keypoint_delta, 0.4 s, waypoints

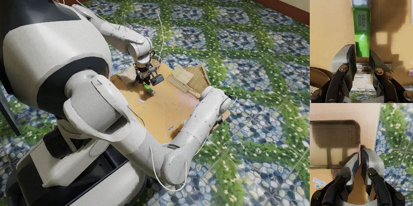R 287 829 546, 23 94 25, 72 0 -69, 2. L -55 826 790, 5 100 -6, -76 0 -65, 20. Camera 859, 0 78 62, 100 0 0

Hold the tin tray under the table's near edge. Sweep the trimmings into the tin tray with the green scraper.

R443489449502500498495500504 L463499469525500514481500498
